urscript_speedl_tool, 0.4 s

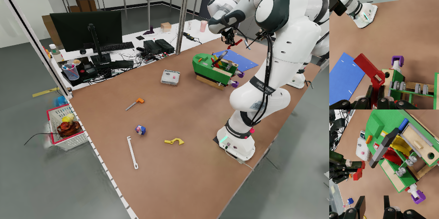R 687 343 1056, -71 70 -9, 69 71 10, 30. L 533 411 1064, 70 70 11, -33 46 -82, 10. Camera 752, 5 74 67, 100 -7 0

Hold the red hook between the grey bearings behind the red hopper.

speedl(in_tool([0.000, 0.000, 0.000, 0.00, 0.00, 0.00]), a=5) # right
rq_move(169) # right
speedl(in_tool([0.043, -0.026, 0.050, 0.00, 0.00, 0.03]), a=5) # left
rq_move(255) # left
